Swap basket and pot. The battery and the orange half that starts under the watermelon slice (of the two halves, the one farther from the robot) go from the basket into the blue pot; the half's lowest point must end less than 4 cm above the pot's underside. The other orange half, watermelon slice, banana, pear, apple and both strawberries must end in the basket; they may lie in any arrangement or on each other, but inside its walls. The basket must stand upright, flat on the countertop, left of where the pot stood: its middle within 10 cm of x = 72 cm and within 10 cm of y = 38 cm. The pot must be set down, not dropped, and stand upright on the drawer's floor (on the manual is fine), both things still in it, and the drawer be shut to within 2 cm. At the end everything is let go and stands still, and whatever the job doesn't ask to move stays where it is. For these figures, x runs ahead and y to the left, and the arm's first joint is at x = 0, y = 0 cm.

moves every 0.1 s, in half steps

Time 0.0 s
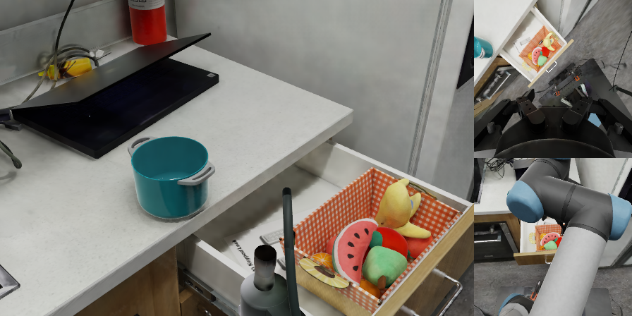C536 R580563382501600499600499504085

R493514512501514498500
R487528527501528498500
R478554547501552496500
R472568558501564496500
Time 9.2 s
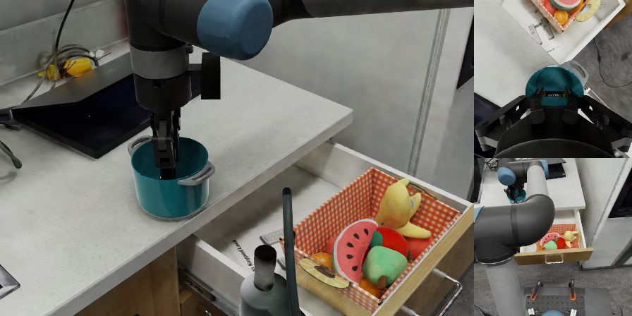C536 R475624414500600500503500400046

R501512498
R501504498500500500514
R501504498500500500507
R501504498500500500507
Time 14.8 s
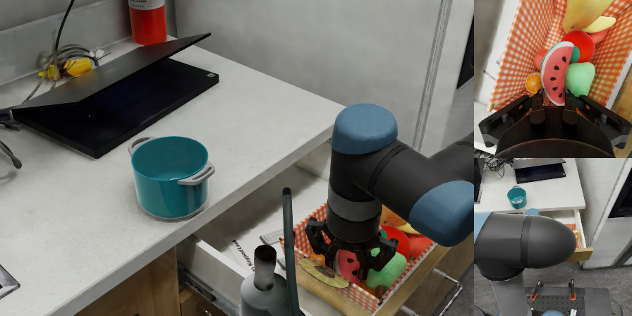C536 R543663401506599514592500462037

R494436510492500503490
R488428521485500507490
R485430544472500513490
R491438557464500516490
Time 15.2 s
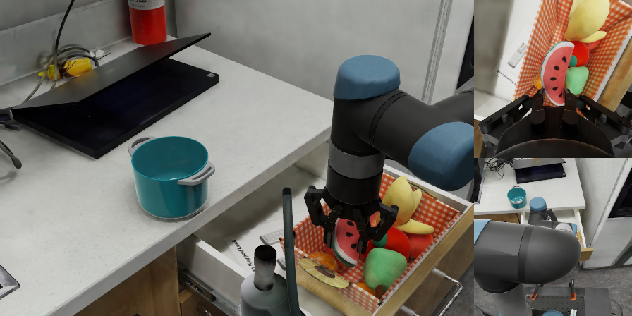C536 R541651405501600502592499462037

R509458572461500517490
R527472575464500516490
R533486564471500515490
R528490551476500512490
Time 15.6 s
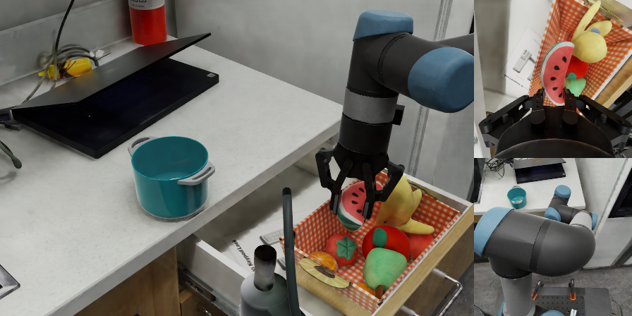C536 R546646417492598480592500462037

R515496527487500506490
R505498515
hold
hold
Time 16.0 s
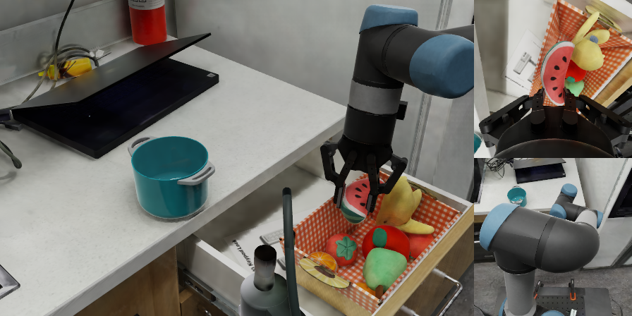C536 R547646419490597476592500462037

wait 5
R504516501
R507532503
R509546505
R510546506
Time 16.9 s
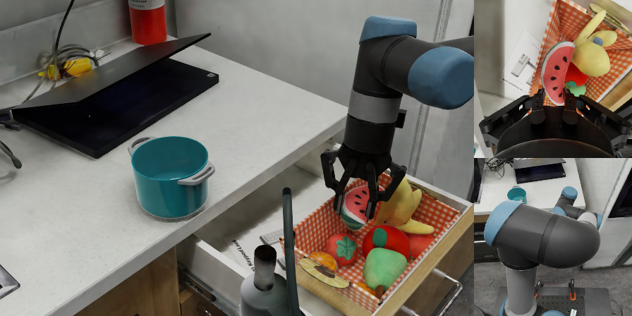C536 R547651420490597476592500462037

R510546506
R513544505
R509528504
R506514500
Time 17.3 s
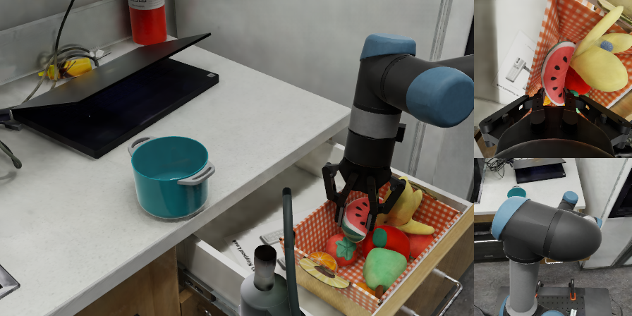C536 R549658421490597476593500462036

R503502499500500500517
R503502499500500500517
R504502500500500500517
R503502499500500500512
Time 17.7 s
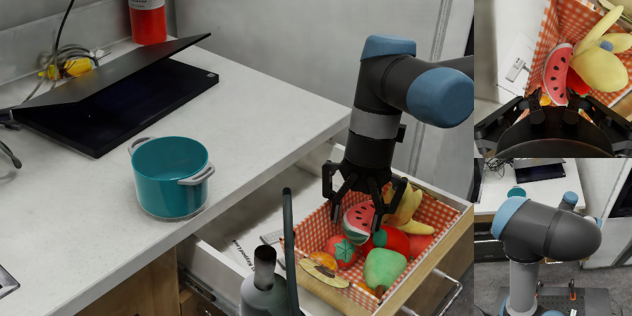C536 R549658421490597476593500462053

hold
hold
hold
hold
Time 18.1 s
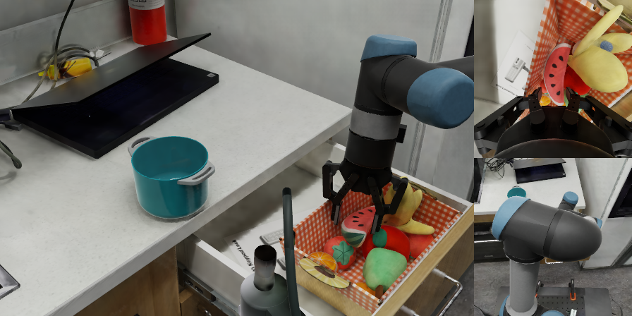C536 R549658421490597476593500462053

hold
hold
hold
R502482505
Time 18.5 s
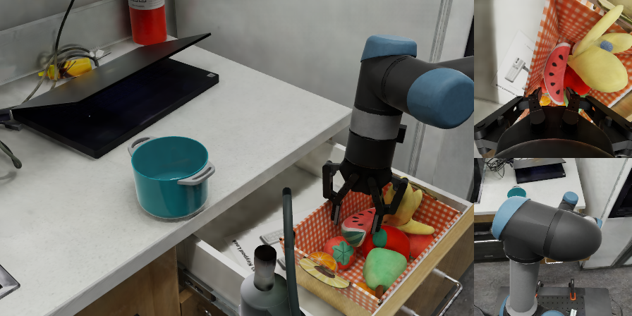C536 R549658421490597476593500462053

R505462510
R506438517507492505500
R507426522514482508500
R490440498525470514509
